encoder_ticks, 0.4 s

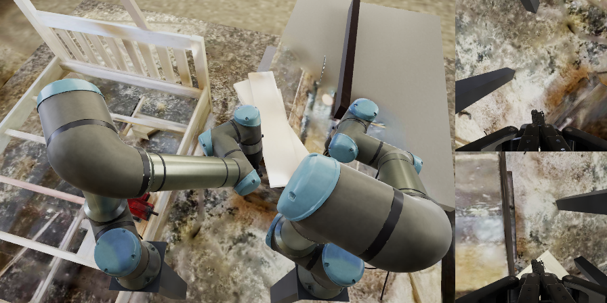R joints 61 -98 134 -121 -85 -99, 370 -337 86, -3 11 -99, -94 34 7, 0. L joints 31 -78 119 -136 -101 10, 324 -84 67, -13 -15 -98, 93 34 -17, 0. Camera -153 -3 987, 53 2 -85, 4 -100 0
2736,933,3567,666,1076,923,0,2396,1164,3404,504,894,2163,0

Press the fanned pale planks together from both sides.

2742,953,3566,638,1072,816,0,2395,1179,3411,485,895,2162,0
